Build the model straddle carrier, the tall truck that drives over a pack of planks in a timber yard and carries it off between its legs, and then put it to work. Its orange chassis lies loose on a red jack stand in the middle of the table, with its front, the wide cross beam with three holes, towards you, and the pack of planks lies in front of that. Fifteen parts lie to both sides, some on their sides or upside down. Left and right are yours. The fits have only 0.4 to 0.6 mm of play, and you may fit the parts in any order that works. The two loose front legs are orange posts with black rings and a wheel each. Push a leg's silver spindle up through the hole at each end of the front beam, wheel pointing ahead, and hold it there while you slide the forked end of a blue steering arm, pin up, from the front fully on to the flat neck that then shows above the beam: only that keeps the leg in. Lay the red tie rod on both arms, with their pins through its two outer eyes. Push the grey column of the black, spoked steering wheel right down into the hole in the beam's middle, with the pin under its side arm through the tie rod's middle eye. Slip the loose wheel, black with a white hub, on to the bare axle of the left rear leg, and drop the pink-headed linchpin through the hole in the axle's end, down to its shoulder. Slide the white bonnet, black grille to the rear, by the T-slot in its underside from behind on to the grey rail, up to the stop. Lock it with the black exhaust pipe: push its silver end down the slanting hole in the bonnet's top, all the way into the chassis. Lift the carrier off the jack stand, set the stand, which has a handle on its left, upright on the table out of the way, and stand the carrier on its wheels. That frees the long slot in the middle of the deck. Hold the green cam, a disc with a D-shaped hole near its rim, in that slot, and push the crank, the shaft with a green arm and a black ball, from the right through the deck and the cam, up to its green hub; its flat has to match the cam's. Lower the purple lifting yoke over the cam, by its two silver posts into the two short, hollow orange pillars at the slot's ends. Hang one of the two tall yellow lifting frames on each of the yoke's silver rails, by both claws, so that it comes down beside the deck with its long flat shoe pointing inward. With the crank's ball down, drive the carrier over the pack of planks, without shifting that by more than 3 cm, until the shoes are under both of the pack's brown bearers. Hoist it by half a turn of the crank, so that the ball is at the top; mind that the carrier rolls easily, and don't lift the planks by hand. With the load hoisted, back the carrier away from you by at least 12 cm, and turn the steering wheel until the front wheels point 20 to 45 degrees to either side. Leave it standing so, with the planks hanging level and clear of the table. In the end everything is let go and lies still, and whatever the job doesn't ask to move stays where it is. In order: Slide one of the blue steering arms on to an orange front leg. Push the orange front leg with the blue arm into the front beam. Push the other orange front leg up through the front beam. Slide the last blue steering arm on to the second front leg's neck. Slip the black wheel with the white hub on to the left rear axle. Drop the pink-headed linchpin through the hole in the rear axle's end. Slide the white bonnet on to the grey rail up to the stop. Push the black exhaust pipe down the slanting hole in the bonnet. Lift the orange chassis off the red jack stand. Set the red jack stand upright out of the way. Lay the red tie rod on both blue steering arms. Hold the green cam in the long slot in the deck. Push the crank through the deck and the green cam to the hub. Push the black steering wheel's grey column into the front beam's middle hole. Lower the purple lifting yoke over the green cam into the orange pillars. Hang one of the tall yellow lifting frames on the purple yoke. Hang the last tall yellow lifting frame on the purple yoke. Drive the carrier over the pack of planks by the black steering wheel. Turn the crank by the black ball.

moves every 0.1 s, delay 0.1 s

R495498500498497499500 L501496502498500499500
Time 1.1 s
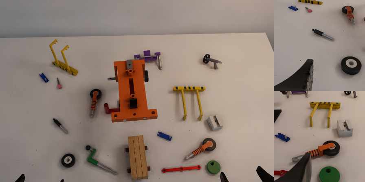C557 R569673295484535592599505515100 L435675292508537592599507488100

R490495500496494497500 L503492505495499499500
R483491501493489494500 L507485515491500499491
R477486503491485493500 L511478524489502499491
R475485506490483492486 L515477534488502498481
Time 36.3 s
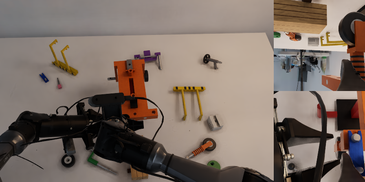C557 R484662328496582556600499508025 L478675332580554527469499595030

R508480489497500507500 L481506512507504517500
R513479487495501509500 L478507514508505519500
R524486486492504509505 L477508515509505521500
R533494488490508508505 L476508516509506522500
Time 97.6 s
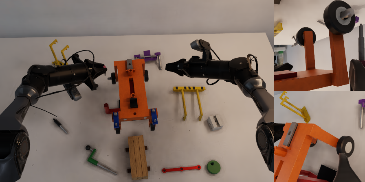C557 R527668381422546542562568539031 L472671383572546551446491584012

L509501502496496493490
L509501502496497493490
L506503502496498495490
L504504501497498497490
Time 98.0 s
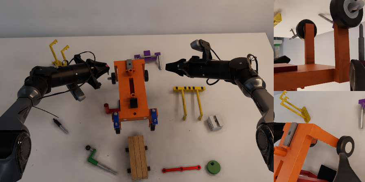C557 R527668381422546542562568539031 L474670383573543553443497582012

L502504501
L502503501
L502503500
L502503500
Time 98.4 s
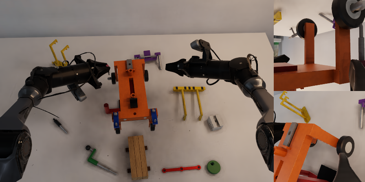C557 R527668381422546542562568539031 L474671383574543553442499582012

L502503500
L501502500
hold
hold
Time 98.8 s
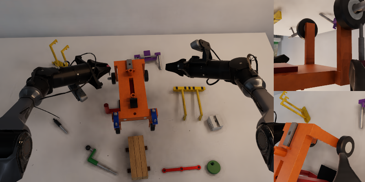C557 R527668381422546542562568539031 L474671383574542553442500581012

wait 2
L500501500500501500490
L500501499499502500490
L501503499
L500503499
L501503499
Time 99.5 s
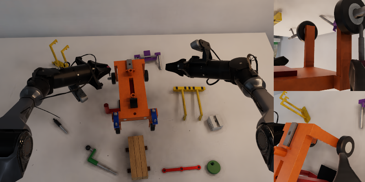C557 R527668381422546542562568539031 L474673384574543552441502581012

L501504499
L500503499
L500502498
L501502498
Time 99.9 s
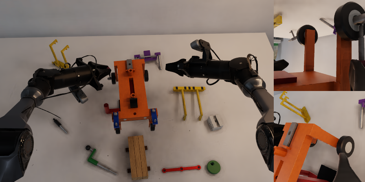C557 R527668381422546542562568539031 L474674384574544552442502581012

L500503498
L500502498
L500502498
L500502498
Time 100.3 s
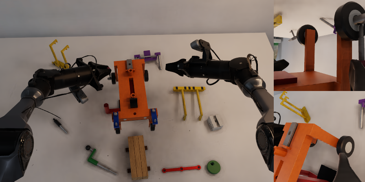C557 R527668381422546542562568539031 L475674384574543552442501581012

L500502498
L500502498
L500502499
hold
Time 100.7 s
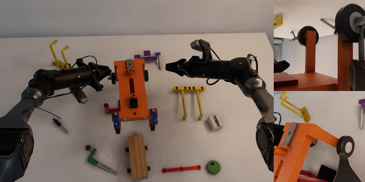C557 R527668381422546542562568539031 L475675383574543551442501582012

hold
L501498499
L501498499
L501498499
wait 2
L500500500500500500509
L499502500
